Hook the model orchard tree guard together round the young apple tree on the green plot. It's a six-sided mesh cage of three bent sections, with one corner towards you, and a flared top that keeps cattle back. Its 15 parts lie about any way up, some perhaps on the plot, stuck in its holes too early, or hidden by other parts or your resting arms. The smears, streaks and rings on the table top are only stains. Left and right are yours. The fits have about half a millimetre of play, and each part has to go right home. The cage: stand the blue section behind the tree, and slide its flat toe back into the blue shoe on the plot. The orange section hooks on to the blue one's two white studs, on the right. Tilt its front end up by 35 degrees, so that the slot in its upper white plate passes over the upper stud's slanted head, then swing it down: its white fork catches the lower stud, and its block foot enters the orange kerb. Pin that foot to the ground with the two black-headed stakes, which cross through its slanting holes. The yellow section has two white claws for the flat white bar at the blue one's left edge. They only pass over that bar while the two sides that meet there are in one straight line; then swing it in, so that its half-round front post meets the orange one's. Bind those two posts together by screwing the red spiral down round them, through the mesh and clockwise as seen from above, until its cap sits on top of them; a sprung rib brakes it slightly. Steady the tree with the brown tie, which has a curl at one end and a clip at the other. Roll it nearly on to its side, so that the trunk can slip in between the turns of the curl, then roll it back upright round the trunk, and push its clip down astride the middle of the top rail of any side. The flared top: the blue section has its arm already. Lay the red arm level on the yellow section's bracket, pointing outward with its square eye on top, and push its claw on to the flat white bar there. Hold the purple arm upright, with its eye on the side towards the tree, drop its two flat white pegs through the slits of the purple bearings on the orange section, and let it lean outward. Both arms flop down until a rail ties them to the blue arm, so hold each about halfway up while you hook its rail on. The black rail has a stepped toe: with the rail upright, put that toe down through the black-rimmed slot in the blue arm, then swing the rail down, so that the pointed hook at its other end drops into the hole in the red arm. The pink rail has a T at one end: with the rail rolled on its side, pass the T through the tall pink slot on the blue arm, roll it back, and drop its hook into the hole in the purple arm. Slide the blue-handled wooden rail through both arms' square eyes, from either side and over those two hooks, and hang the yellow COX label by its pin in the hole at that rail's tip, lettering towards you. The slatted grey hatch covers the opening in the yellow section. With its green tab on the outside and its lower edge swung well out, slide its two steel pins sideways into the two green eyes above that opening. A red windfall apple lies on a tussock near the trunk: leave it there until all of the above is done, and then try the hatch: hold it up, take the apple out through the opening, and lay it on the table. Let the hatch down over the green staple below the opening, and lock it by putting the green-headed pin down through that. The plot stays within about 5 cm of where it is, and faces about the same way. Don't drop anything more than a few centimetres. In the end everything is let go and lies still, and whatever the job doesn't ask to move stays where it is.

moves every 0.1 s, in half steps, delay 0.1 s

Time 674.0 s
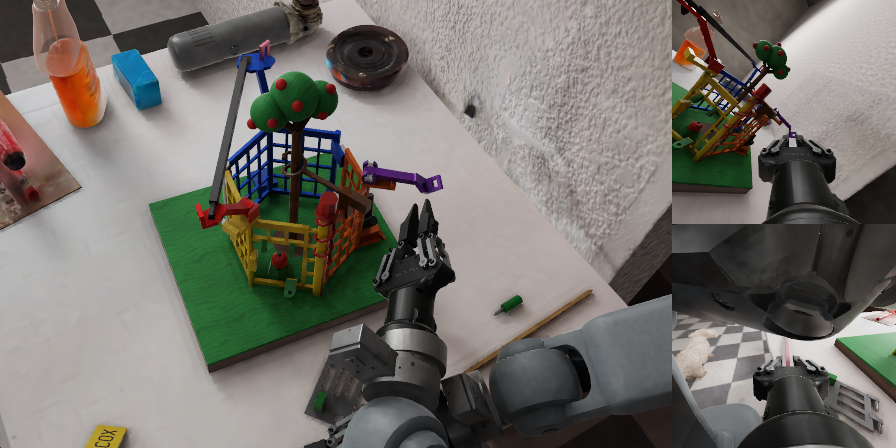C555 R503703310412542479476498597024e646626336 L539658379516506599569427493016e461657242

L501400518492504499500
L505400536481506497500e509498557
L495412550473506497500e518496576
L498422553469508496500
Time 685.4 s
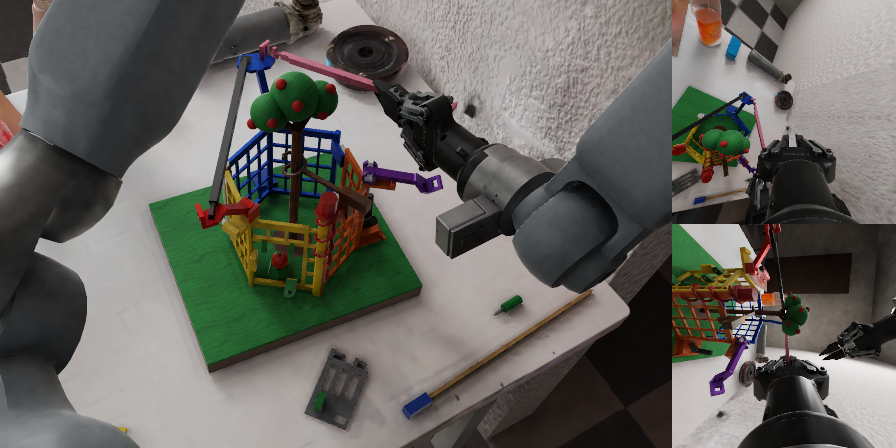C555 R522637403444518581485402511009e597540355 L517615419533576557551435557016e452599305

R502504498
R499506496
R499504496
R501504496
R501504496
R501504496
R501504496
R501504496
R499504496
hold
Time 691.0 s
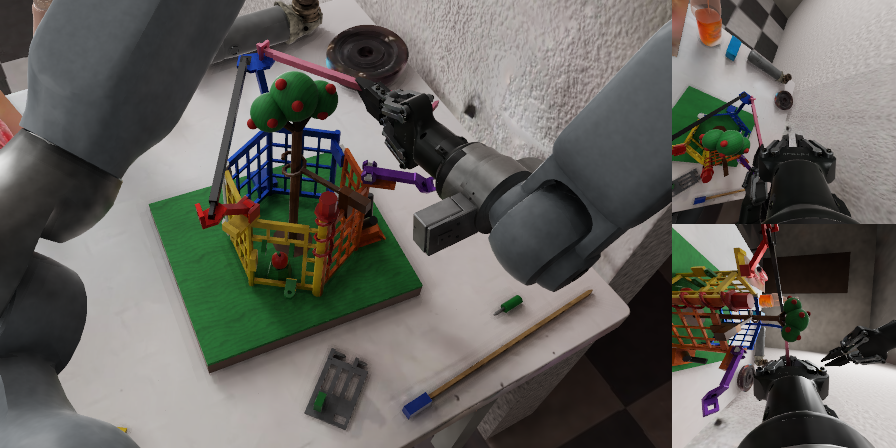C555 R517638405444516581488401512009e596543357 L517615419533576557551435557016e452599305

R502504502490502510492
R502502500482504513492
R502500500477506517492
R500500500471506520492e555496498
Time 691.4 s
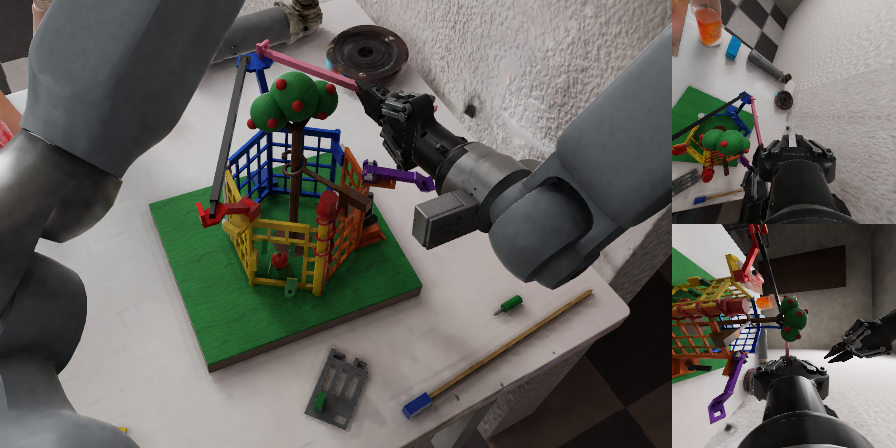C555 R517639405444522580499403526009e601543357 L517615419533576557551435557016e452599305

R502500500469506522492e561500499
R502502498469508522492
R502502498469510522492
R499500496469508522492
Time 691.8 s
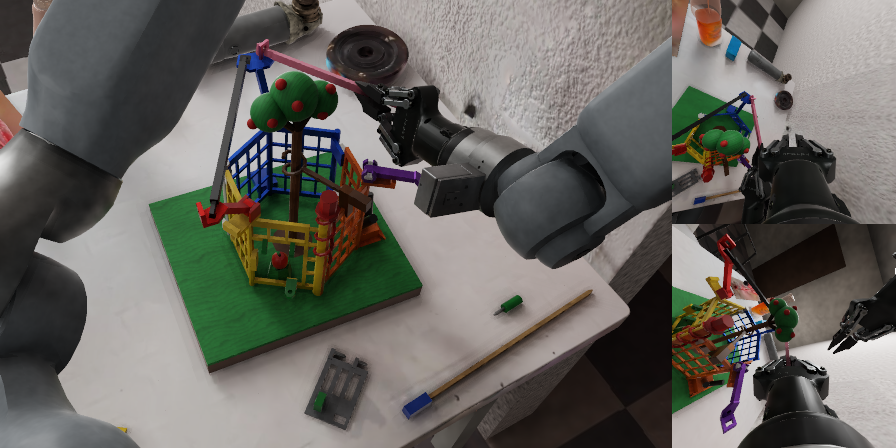C555 R517639405445529578514411543009e610543357 L517615419533576557551435557016e452599305

R500500498469508522492
R500500498469510522492e558516495
R499500496469510522492e560522497
R499502496468510524492
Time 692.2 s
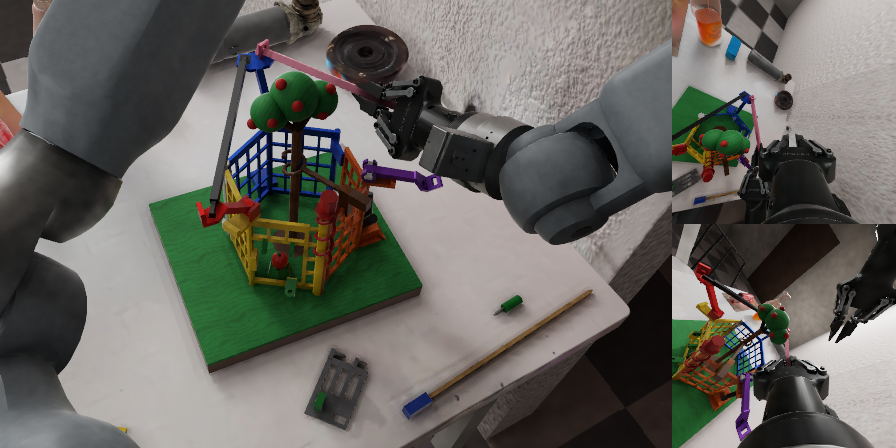C555 R517639404444538574530426560009e620545356 L517615419533576557551435557016e452599305

R500502498470508524492
R502502500469508522492
R502502500469510522492
R500502498469510522492
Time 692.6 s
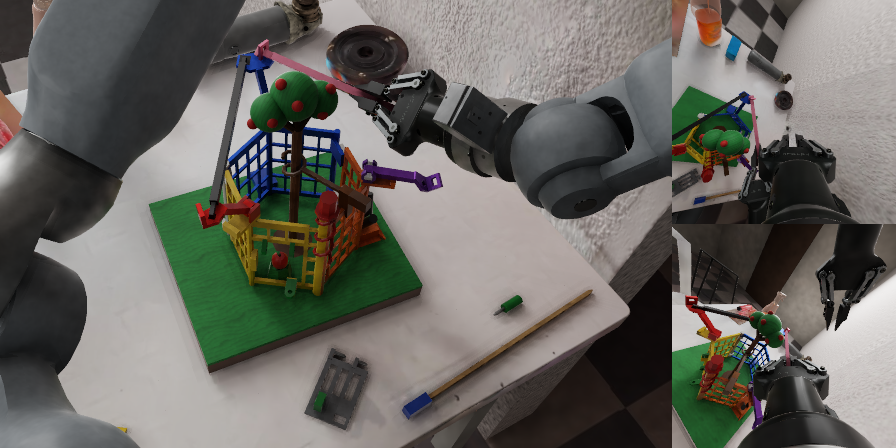C555 R517640404441545567546450574009e631549354 L517615419533576557551435557016e452599305

R500502500469508522492
R500502500469508522492e547534491
R502504500469510522492e545538492
R502504500470510524492
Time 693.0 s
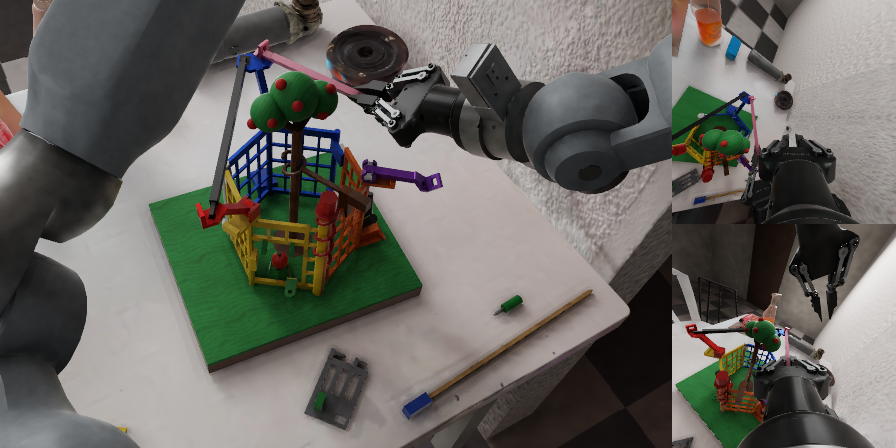C555 R516640403437549560557476579009e639554352 L517615419533576557551435557016e452599305

R502504500470508524492
R502504502469508522492
R503504504469508522492
R503504504484504513492
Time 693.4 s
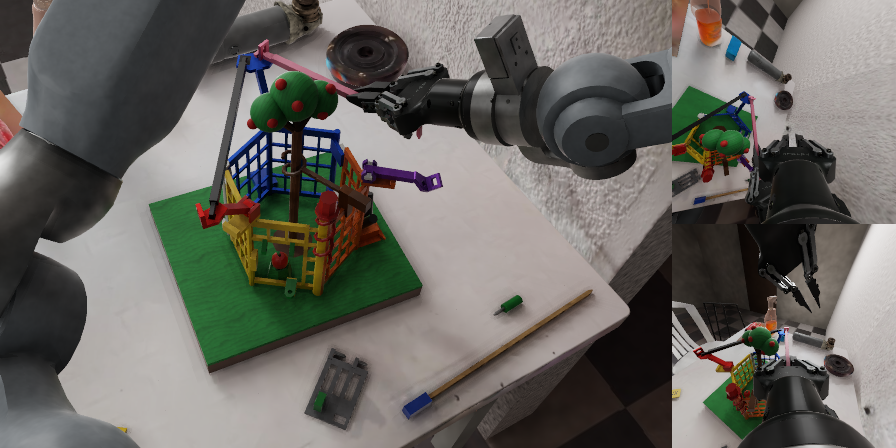C555 R516640403432551553562500578009e644558351 L517615419533576557551435557016e452599305

R505504503
hold
hold
hold
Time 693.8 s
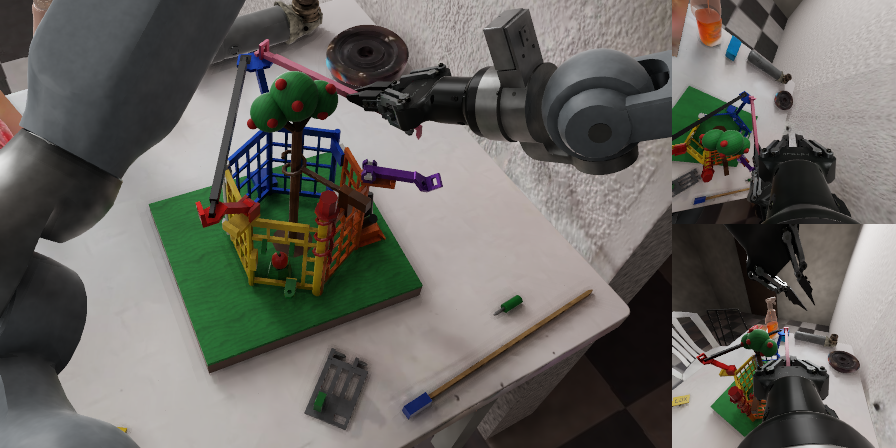C555 R516641403432550553562502578009e645559350 L517615419533576557551435557016e451600304

L486490480513508506484
L473482462527514511484
L467478451531516515491
L478476447531520515500
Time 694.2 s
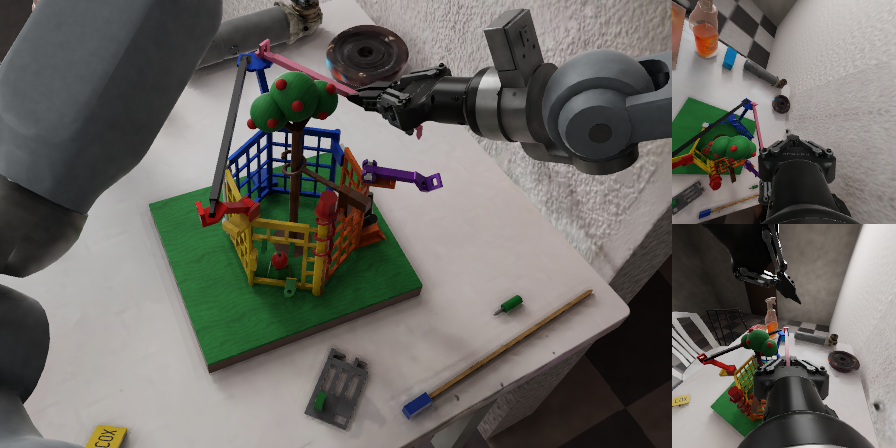C555 R516641403432550553562502578009e646559350 L511612414533569565558432544000e444603297

L476474447532520517500
L472476448530518517500
L476476447530520517500
L474476448532520517500
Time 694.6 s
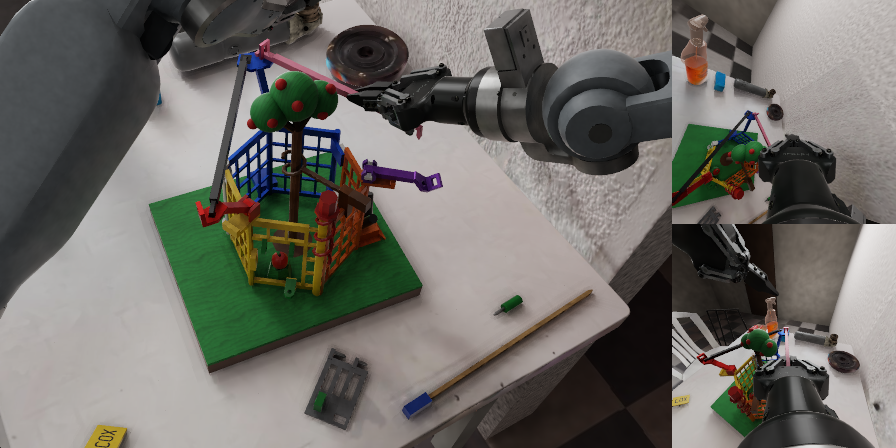C555 R516641403432550553562502578009e646559350 L505606403535556575572433516000e432607281

L482488448530518517500
L492496449528518517500
L513510449528520517500
L521520449528518517500e472504426
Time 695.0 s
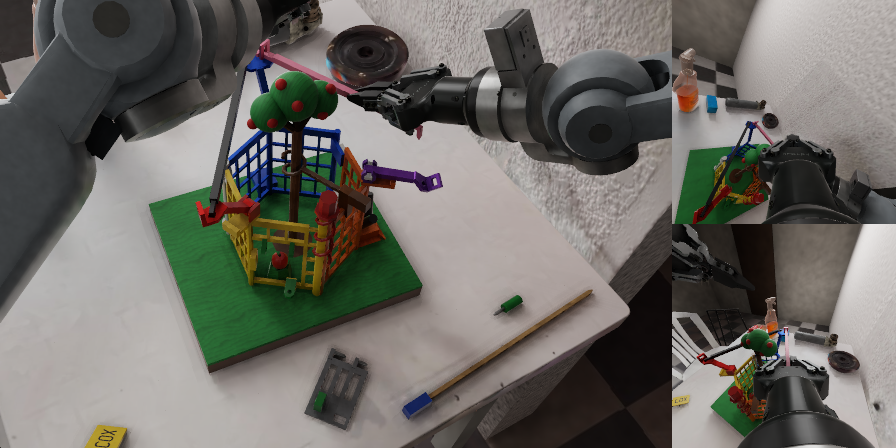C555 R516641403432550553562502578009e646559350 L503605395538545581580440496000e425610267

L537532446526520520500e475500431
L537534448526518520500
L543540447524518520500
L543540445524518520500
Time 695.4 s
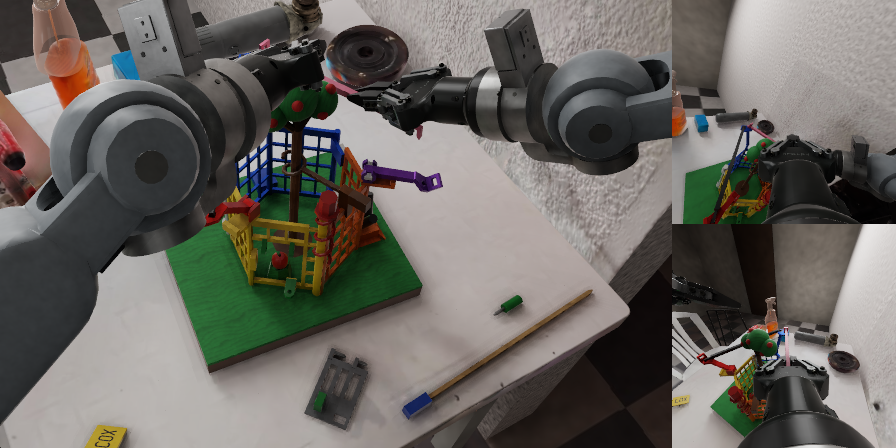C555 R516641403432550553562502578009e646559350 L510611385543533584586458472000e421611253

L544536443524516522500
L544540441524514522500e491498453
L535524459514510512500
L531536468512508512500
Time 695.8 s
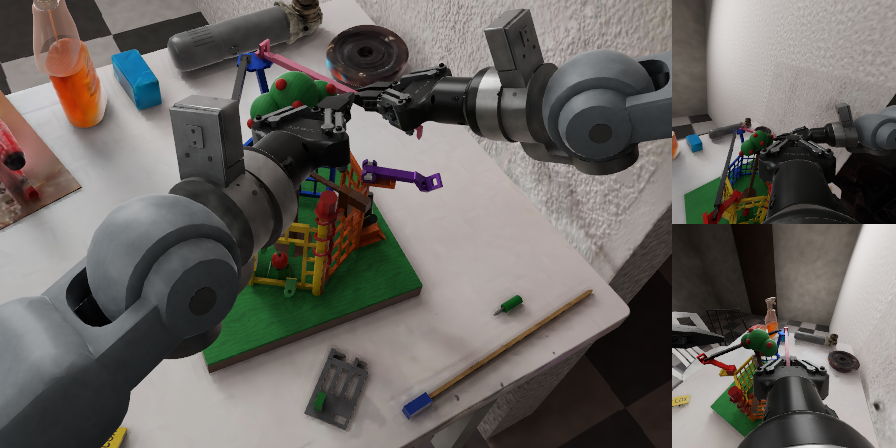C555 R516641403432550553562502578009e646559350 L517617376546527584588472461000e420613246

L531544472520506519500
L533552469511506516500
L528550485510502512500
L524556500514498512500
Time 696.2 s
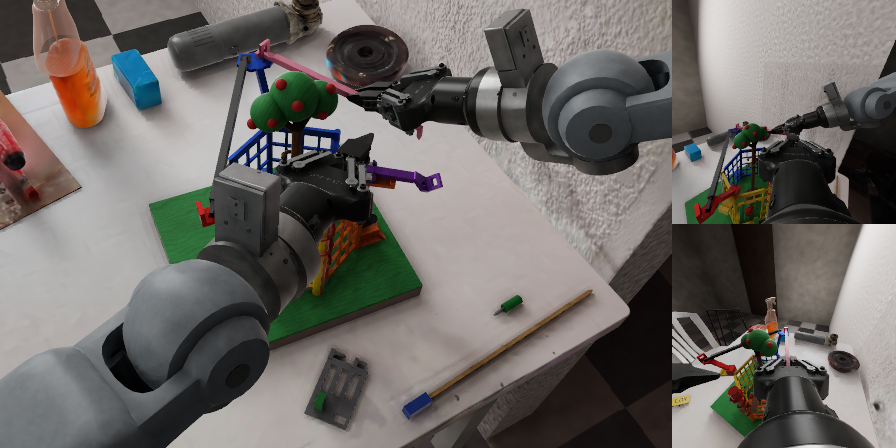C555 R516641403432550553562502578009e646559350 L522624373545521587589489456000e422616244

L528578499512496512500
L514550501508496509500e520538500
L517552503505492505500e529548503
L516556511511486506500
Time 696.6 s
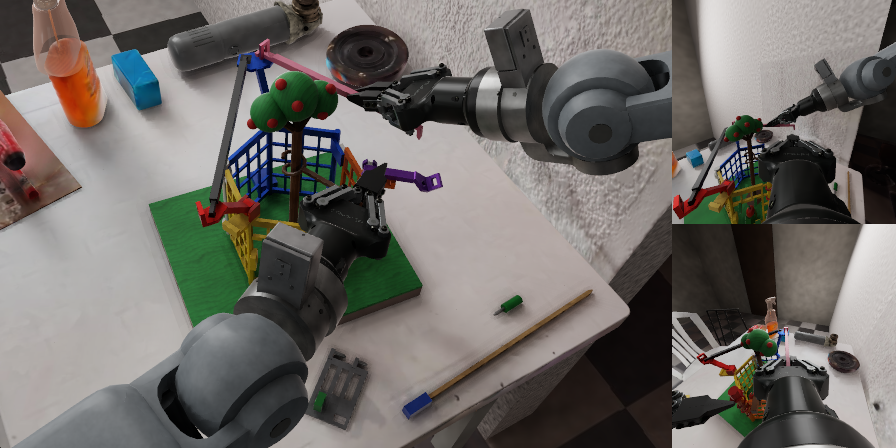C555 R516641403432550553562502578009e646559350 L527637374539516591592500461000e427625246

L528578507509486504500
L513552506505490503500
L511550506504486499500
L512548510510480498500
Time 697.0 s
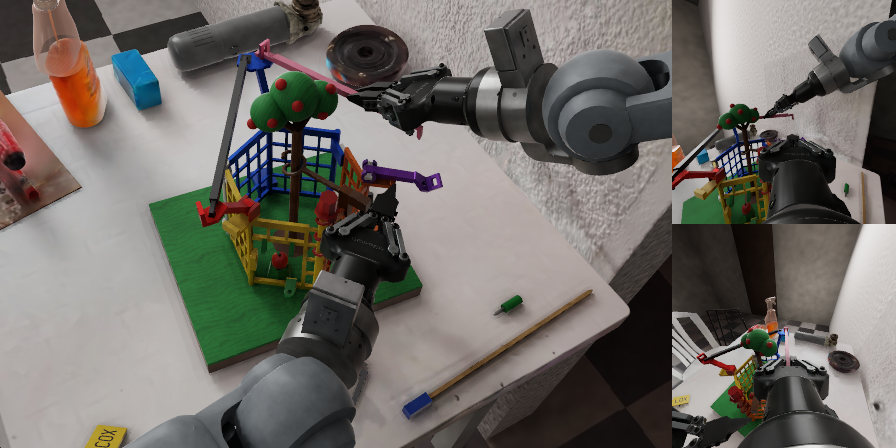C555 R516641403432550553562502578009e646559350 L529645376530511595595504469000e434634247

L523562502506482497500e561566499
L509544504504486499500e544546494
L505534505504488497500
L503528506504488497500
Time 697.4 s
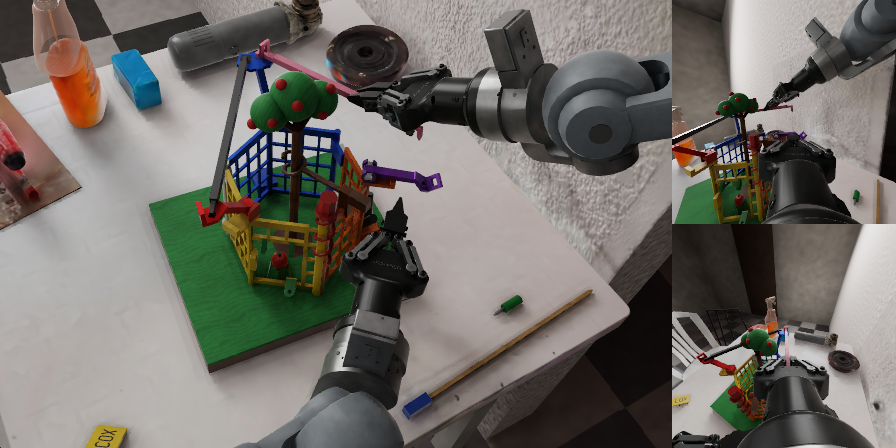C555 R516641403432550553562502578009e646559350 L532653377520506598598503479000e443644248

L507530503504490497500
L505522503504492497500
L503522504502494498500
L504516501502494498500
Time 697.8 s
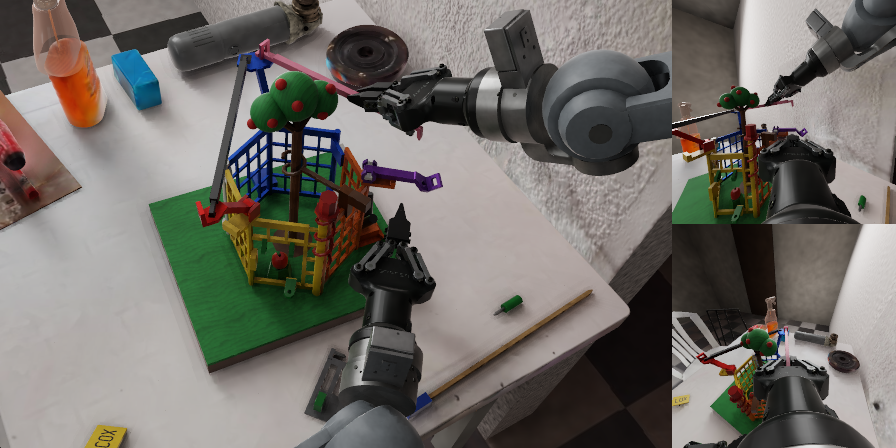C555 R516641403432550553562502578009e646559350 L534658377515503599599501485000e448648249

L502514502502494500500
L504516501502496498500
L502516502502494498500
L502512500e517514493
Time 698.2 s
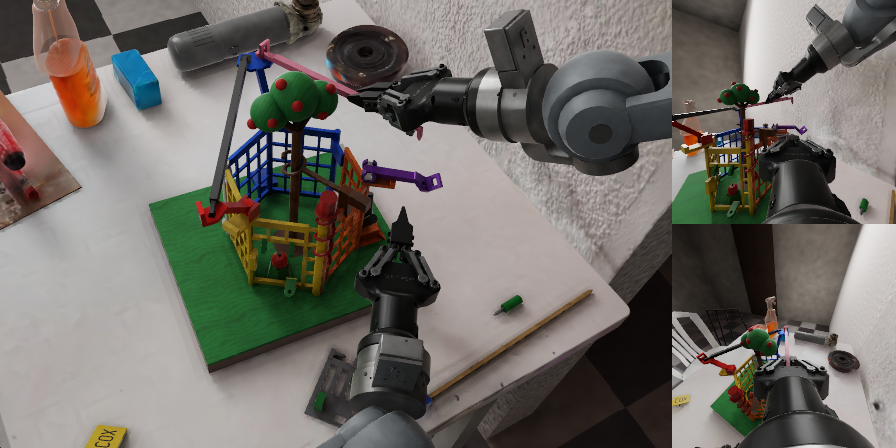C555 R516641403432550553562502578009e646559350 L534660378511501599599500489000e451650249

L502506498
hold
hold
hold
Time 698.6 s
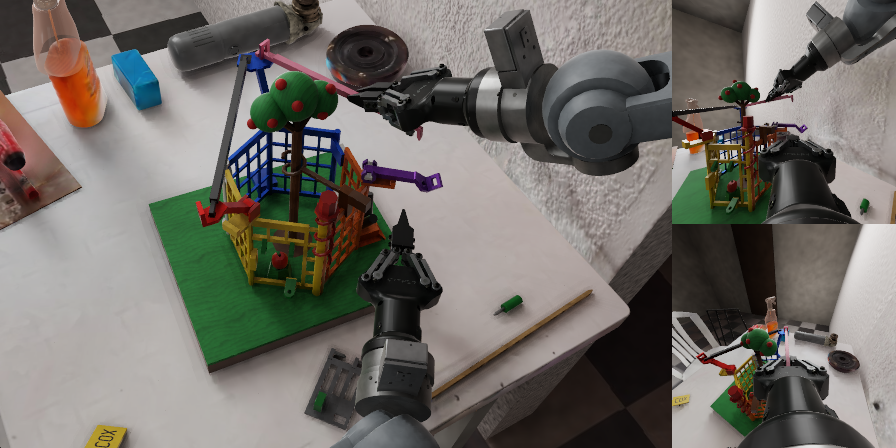C555 R516641403432551553562502578009e646559350 L535661378510501599599500490000e453651249

hold
L502502520
L503500540
L502496553
L502498553
L501494536
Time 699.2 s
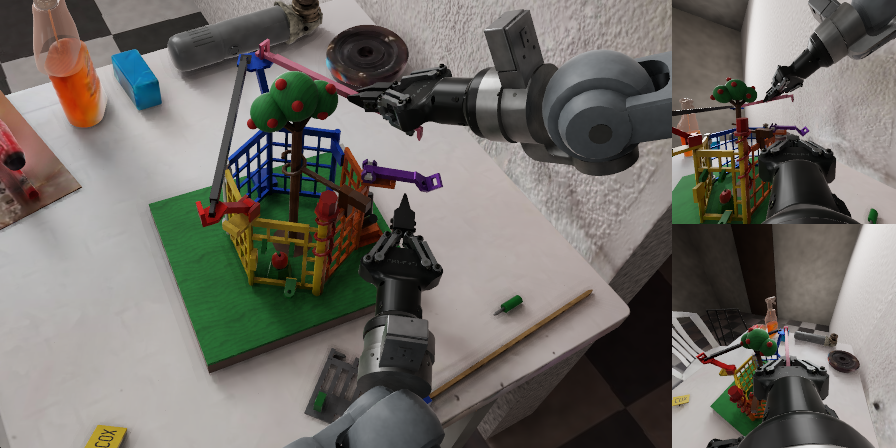C555 R516641403432551553562502578009e646559350 L535660387511502599599500489000e456652253

L500488522e512506508
L502482510e508504501
L501480504
L500476500
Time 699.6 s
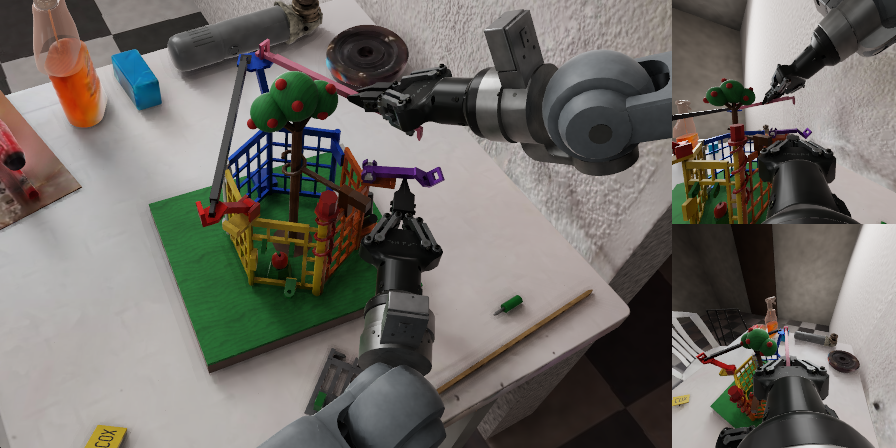C555 R516641403432551553562502578009e646559350 L536658389510502599599500490000e457652255

L498474500
L492474501
L490474502
L488474502
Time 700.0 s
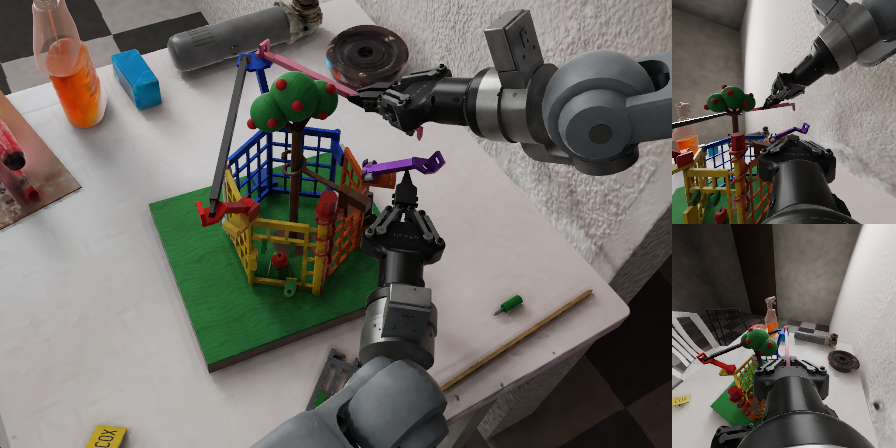C555 R516641403432551553562502578009e646559350 L535654389511502599599500489000e456652255

L488476502
L492484501
L496492501
hold
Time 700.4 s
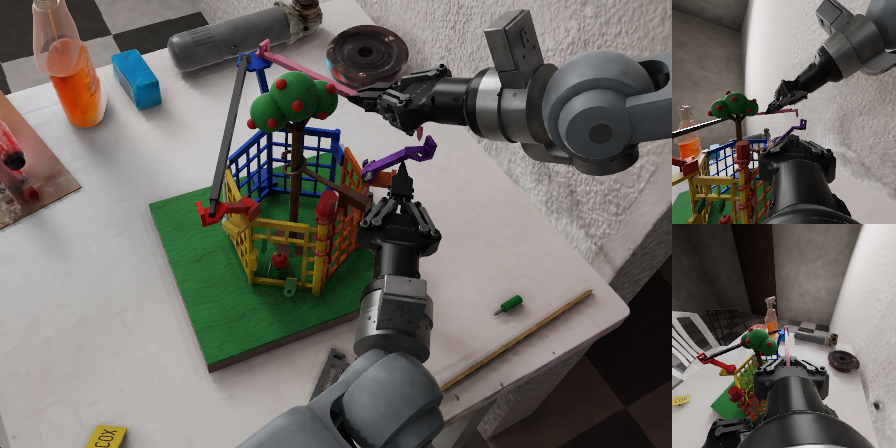C555 R516641403432551553562502578009e646560350 L534652389511502599599500489000e455651255

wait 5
R500504500500500502492 L500498500
R500508502503500506492 L498498500
R502508502
R502510502503500504492
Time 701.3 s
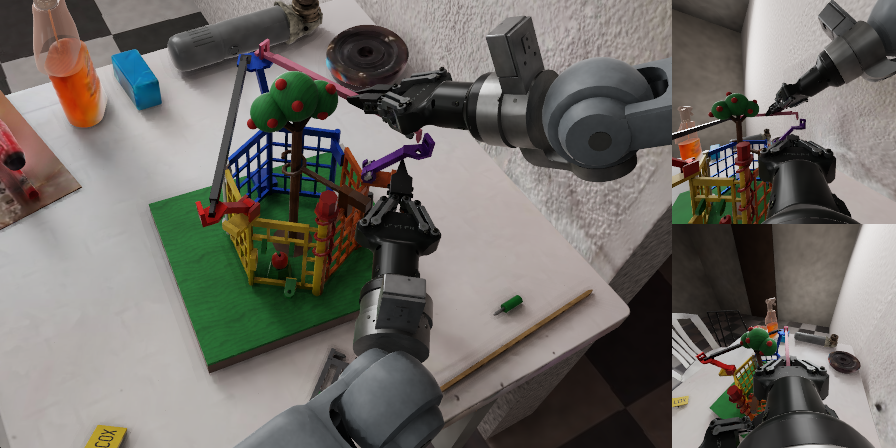C555 R516642403431548554562503578009e646561350 L533651389510502599599500490000e455651255

R502510502505500505492
R504510501
R502506502
R502504502
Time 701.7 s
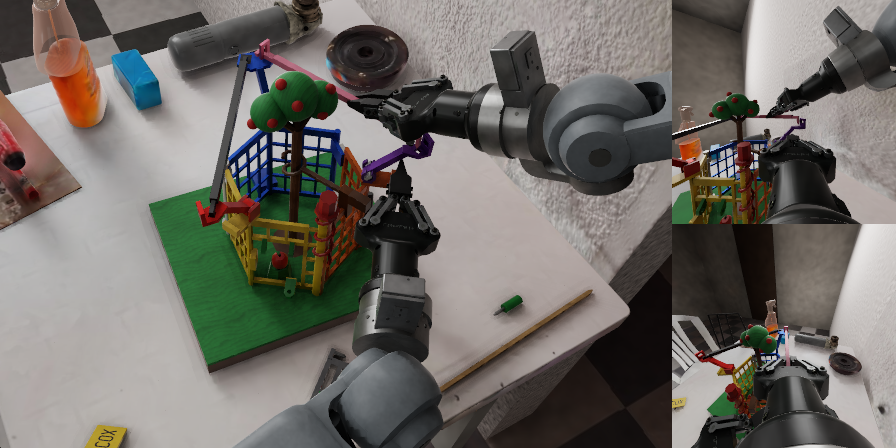C555 R517643403430545555562503578009e646562351 L533651389510502599599500490000e455651255

R502502502
R502502502
R502502502
R502502502
R502502502
R502502502
R502502502
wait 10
R500500500500500502492
R500502500
R500502500503500504492
R500502498
R500504498503500504492
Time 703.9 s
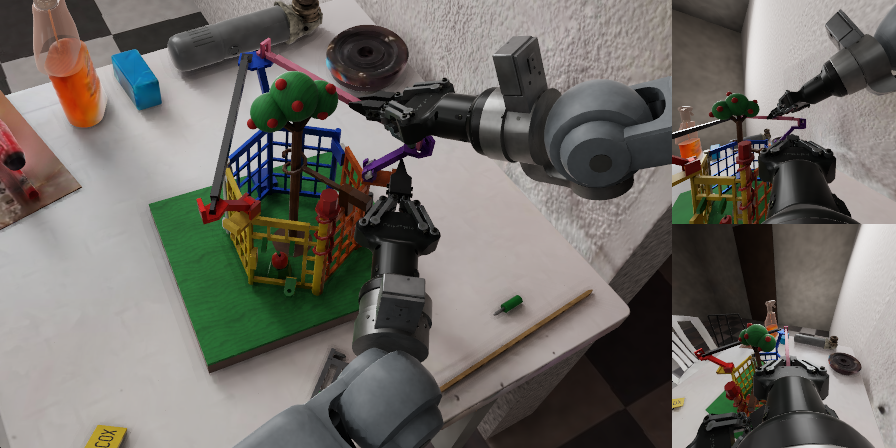C555 R517644404429544555562502578009e646563351 L533651389510502599599500490000e455651255

R500504498503500506492
R500504498
R500504498503500504492
hold
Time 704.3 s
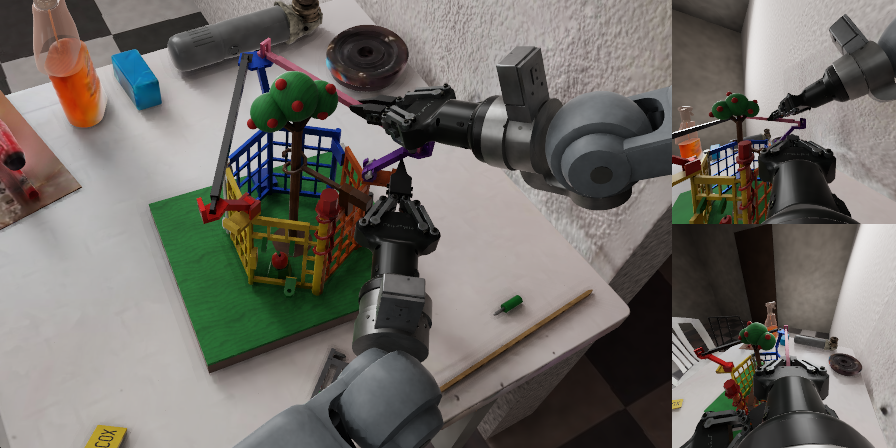C555 R517645403428541556562502578009e646565351 L533651389510502599599500490000e455651255

hold
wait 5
R500500502
R500500502500500500514
R500500500500500500511
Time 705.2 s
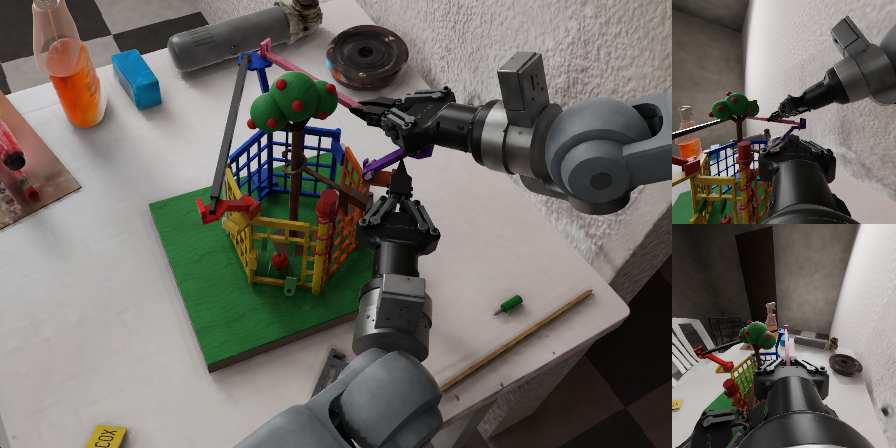C555 R518646404428541556563502578014e646565351 L533651389510502599599500490000e455651255

R498500500500500500509
R495498497
R495498495
R495498495
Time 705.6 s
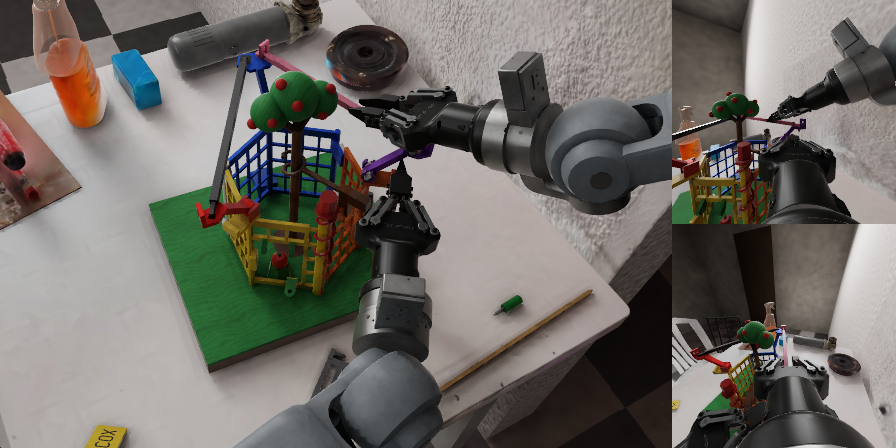C555 R518646404428541556563502578019e646565351 L533651389510502599599500490000e455651255

R495498495
R495498495
R495496495
R495498495
R495498497
R495498497
R495498497
R495498497
R495498497
R497498496
R498498498
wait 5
R512490488 L502504491
R528480476 L505508483
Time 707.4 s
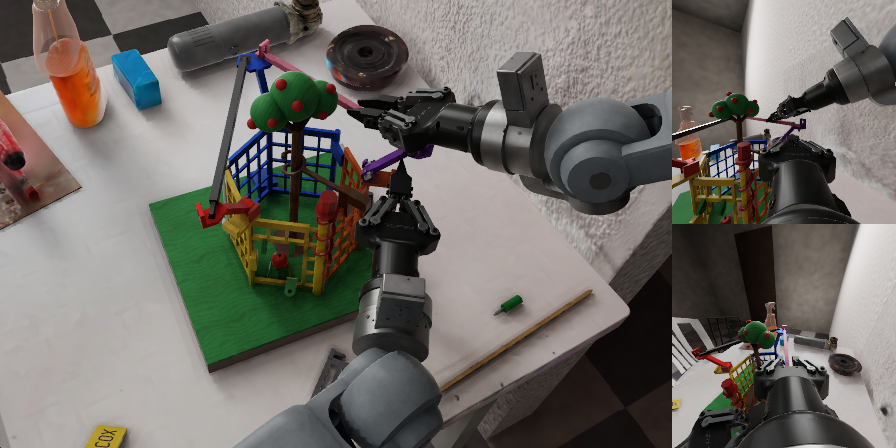C555 R519644402428541556562502578019e649565349 L533651388510501599599500490000e454651253

R538478473 L505510460500500500530
R538480473 L500506443500500500530
R523488481 L498490445491508504524
R509496492 L498474458483514509507
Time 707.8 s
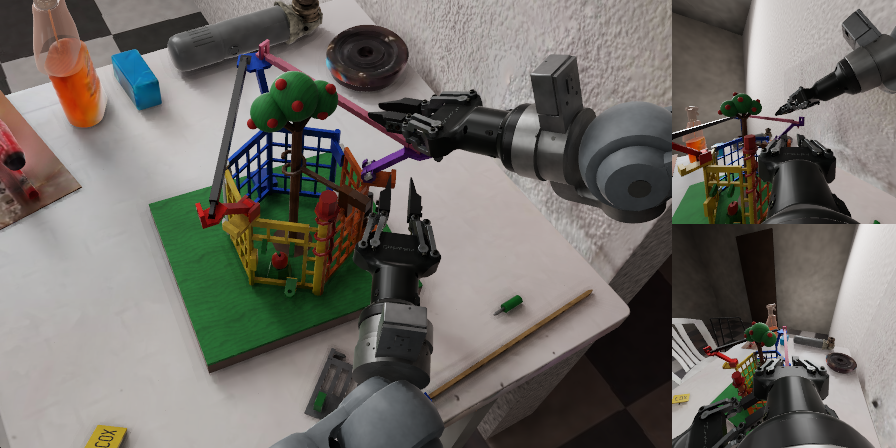C555 R524641398428541556562503578019e654564345 L533653380511505599599501489029e451649250

L497442474482518513500e456468492
L501436482477520517500e459464508
L501444482477520517500
L504456479477522519500
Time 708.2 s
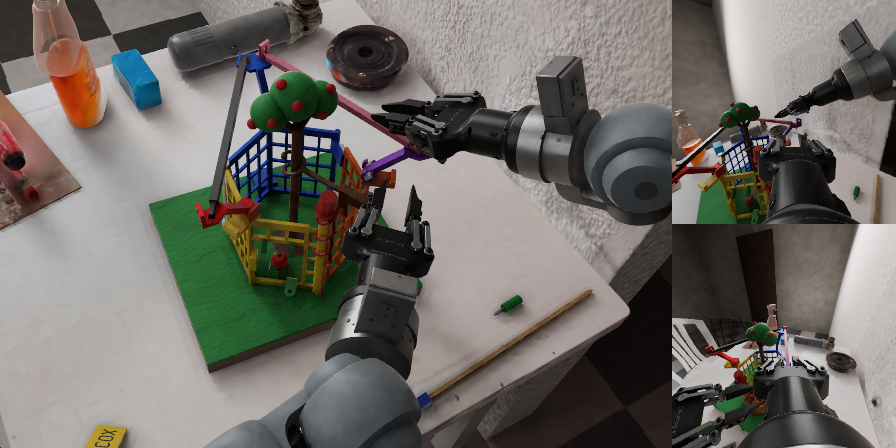C555 R524641398428541556562502578019e655564345 L532644376522523595596510475029e442642250

L515500473475522519500
L523524471477520520500e472454544
L528550464473522521500e469444551
L522550465476522523500
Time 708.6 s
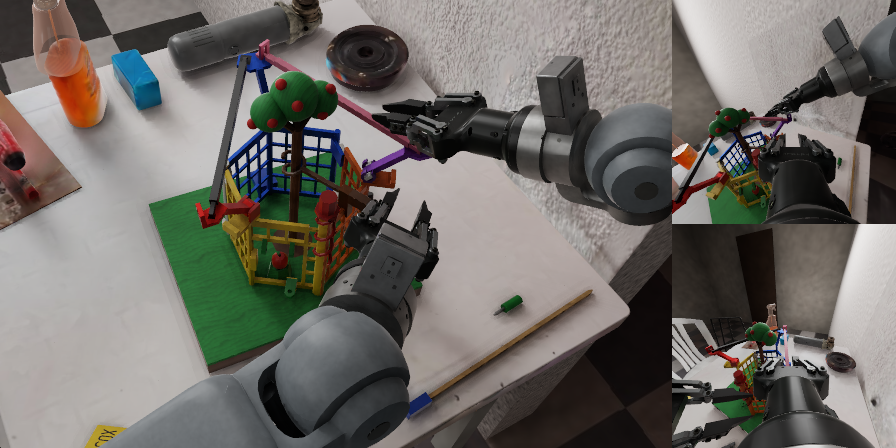C555 R525641398428541556562502578019e655564344 L536648370531544584589517458029e436632258

L519556460477522520500
L510558457479520518500e463406552
L506548464482514513500e474428537
L499544464488512510500
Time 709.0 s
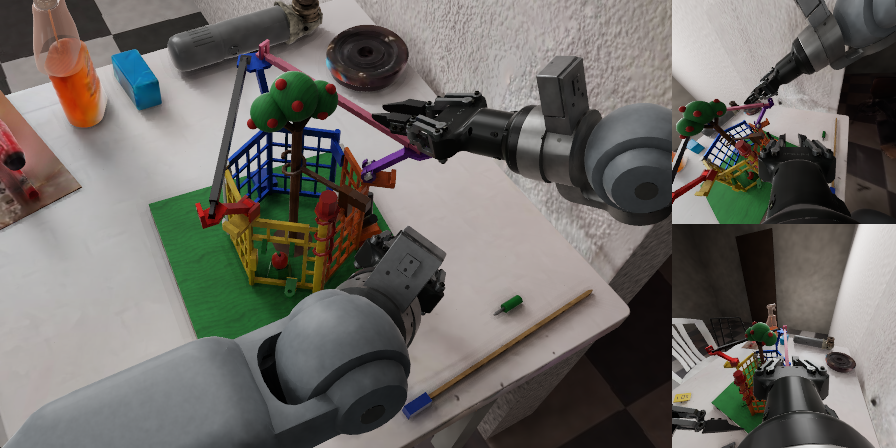C555 R525641398428541556562502578019e655564344 L539659361536561571580520443029e428617267

L496552454485514509500
L494558444483516509500e481462497
L497536464491510506500e485460509
L497538460491510504500
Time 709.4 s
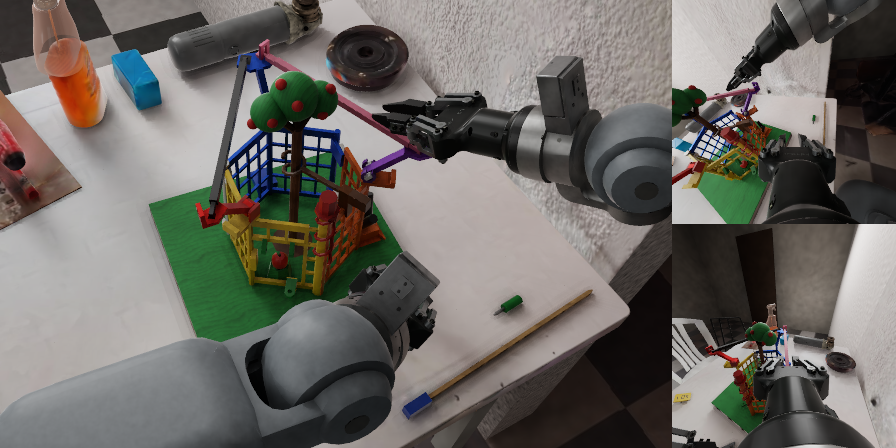C555 R525641398428541556562502578019e655564344 L538668353538567563574519435029e426611267

L497548450489512504500
L494554444487514505500
L497536460489510504500e490462510
L495538464488508502500e491456516
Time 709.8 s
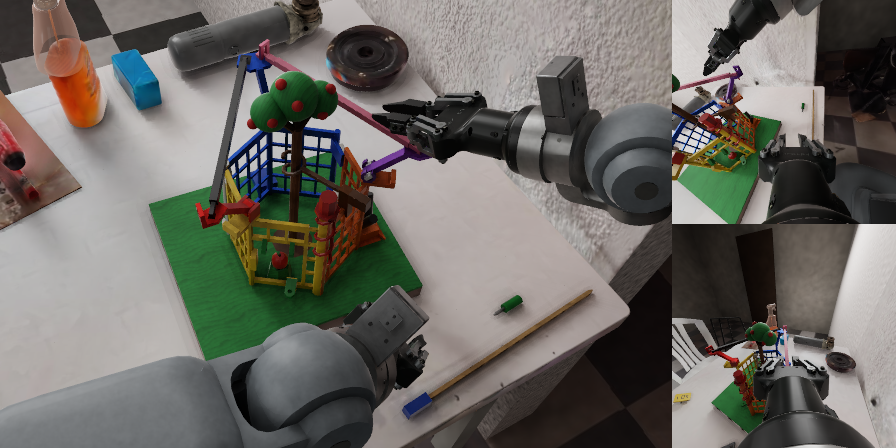C555 R525641398428541556562502578019e655564344 L538677343541573554568515428029e423606266

L497548460488512502500
L495562450484514501500
L494542469490508502500
L496536478490506500500e500468522
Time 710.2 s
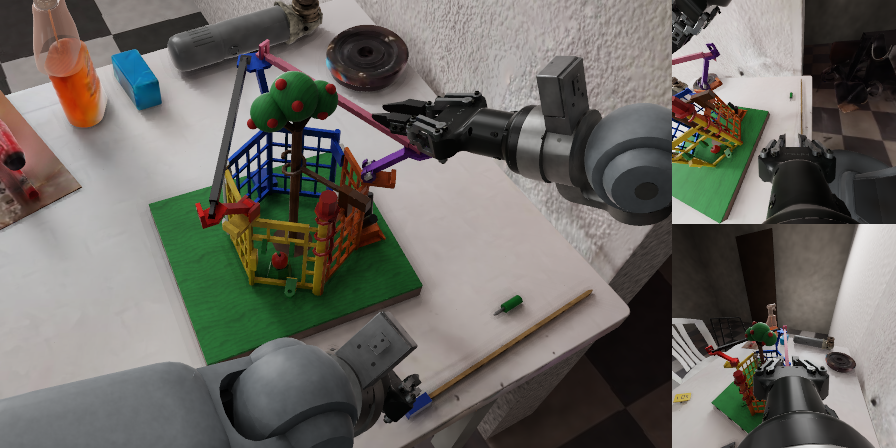C555 R525641398428541556562502578019e655564344 L538685336545577545562509422029e422601268

L500536478489508498500e503462528
L495534483490506500500
L499530482492504499500
L501522486494504499500
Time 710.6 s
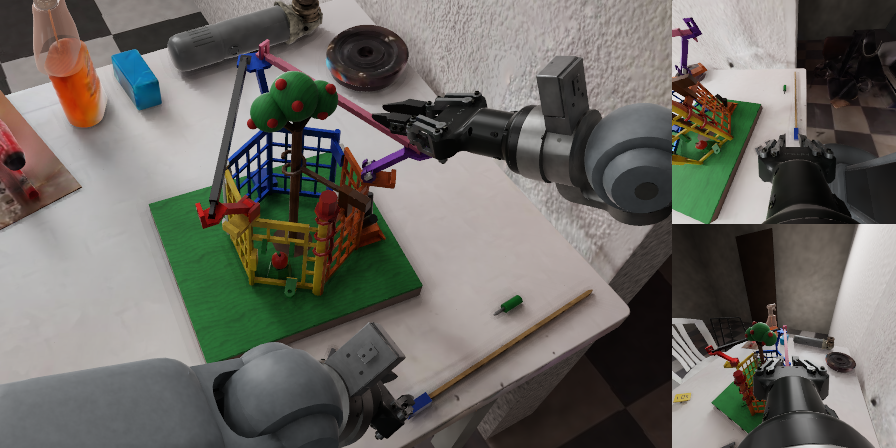C555 R525641398428541556562502578019e655564344 L538691332548579538559504419029e423596271

L502522487494504499500e507476525
L502518489494504499500e508470531
L497514494
L499514492
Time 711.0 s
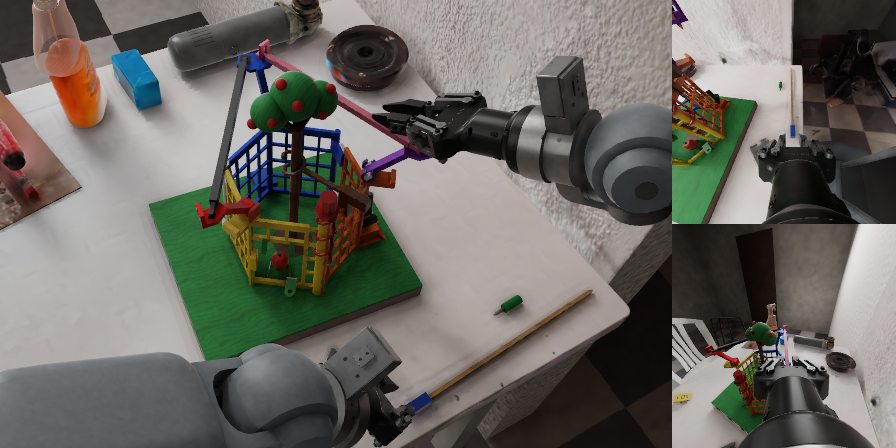C555 R525641398428541556562502578019e655564344 L538694330549580535557501418029e424593274

L502514489496502501500
L502514489494504499500e508482521
L501512492e508476523
L496506499
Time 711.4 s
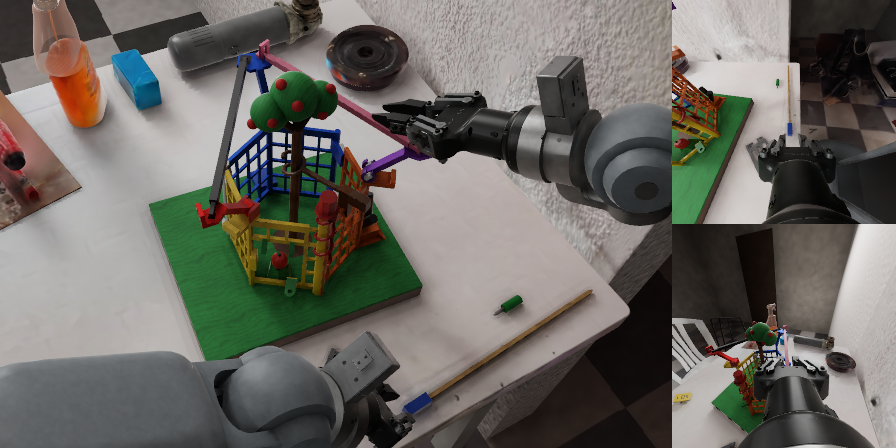C555 R525641398428541556562502578019e655564344 L538696329550580532555499417029e424592276

L497504496
hold
hold
L511520506
L519536513500498502500
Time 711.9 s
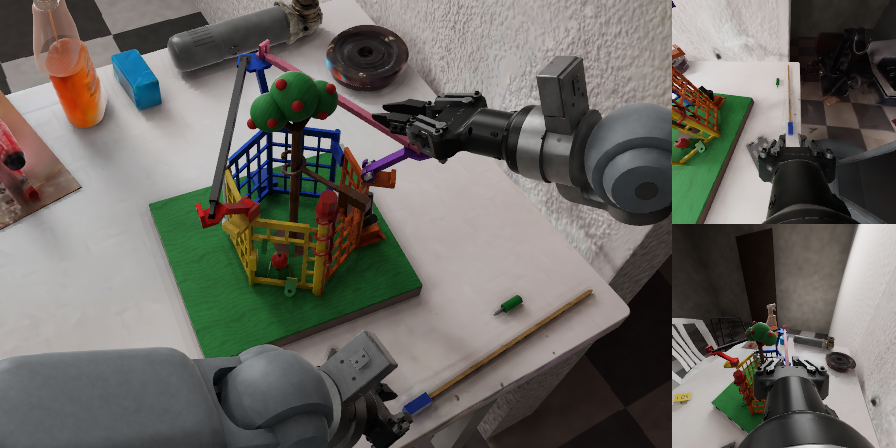C555 R525641398428541556562502578019e655564344 L539697329550580532555499417029e425592278

L517534513
L514526512
L512524512
L512524508
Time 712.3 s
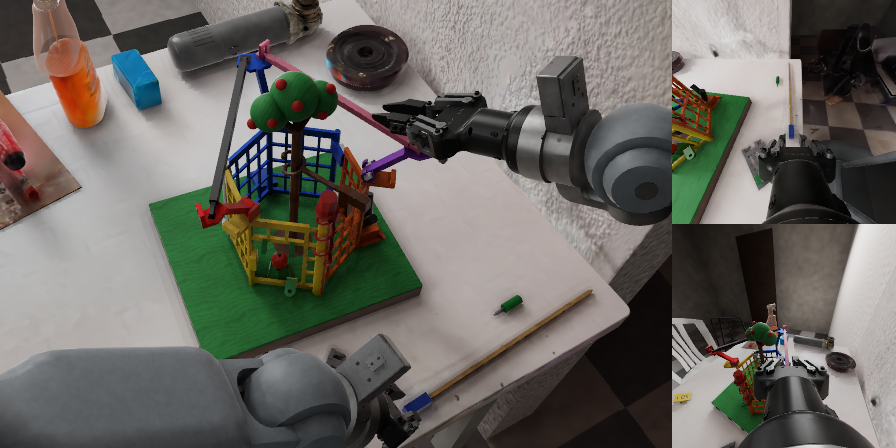C555 R525641398428541556562502578019e655564344 L543703332549581533556499417029e429595283

L507516507e513500518
L505512505e512496518
L503512506
L503514506
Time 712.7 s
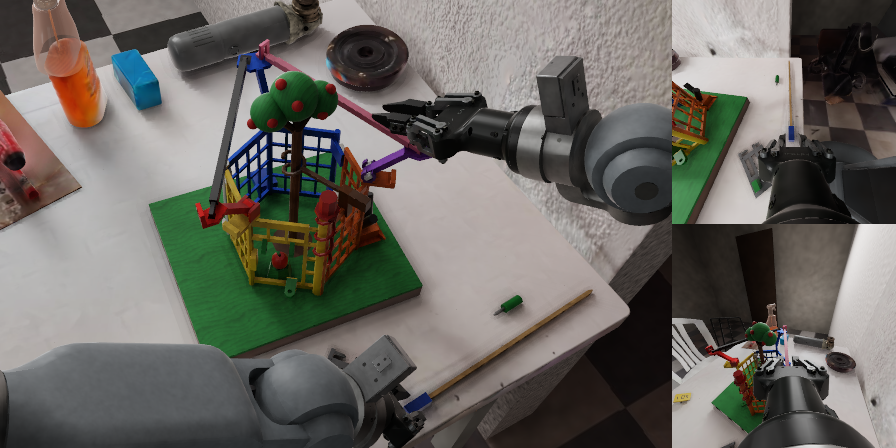C555 R525641398428541556562502578019e655564344 L544705333549581533556499417029e431596285

L505514503
L506512501
L504510501
L502508502
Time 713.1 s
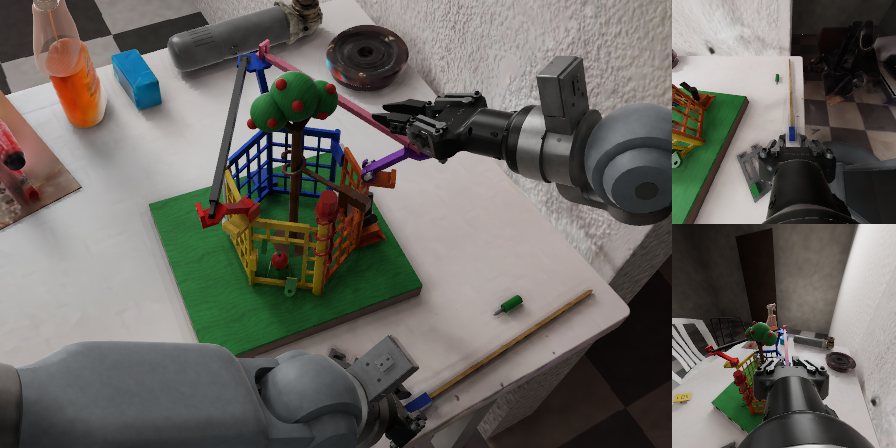C555 R525641398428541556562502578019e655564344 L545707334549581533556499417029e432597286

L502504500500500500471
L504504497500500500471
L504502497500500500481
L504502497500500500487e506492509
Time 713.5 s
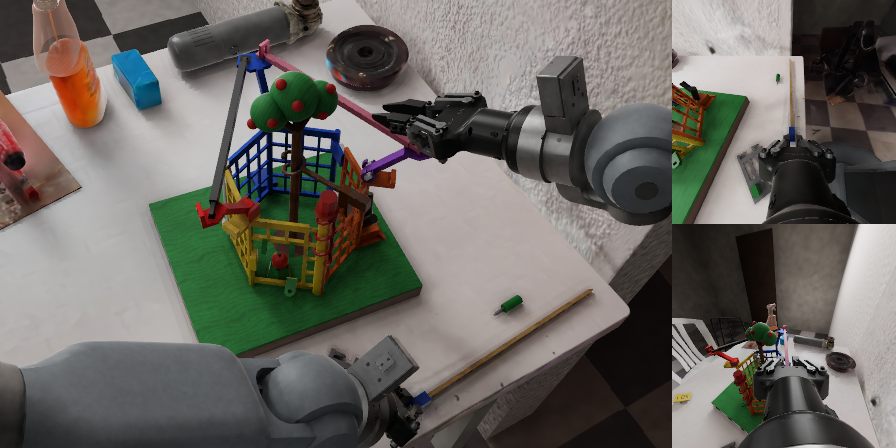C555 R525641398428541556562502578019e655564344 L545707334549581533556500417013e432598287

L502504498500500500487e504492509
L499502496500502500487
L499502496
L499502496
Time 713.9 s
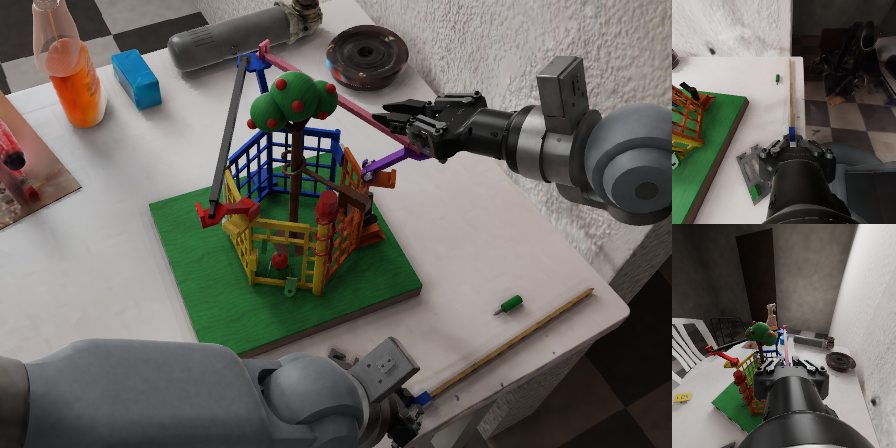C555 R525641398428541556562502578019e655564344 L545707334549580533556500417014e433596287

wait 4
L500474498
L500444498
L481436497508500499490
L457448490516500499490
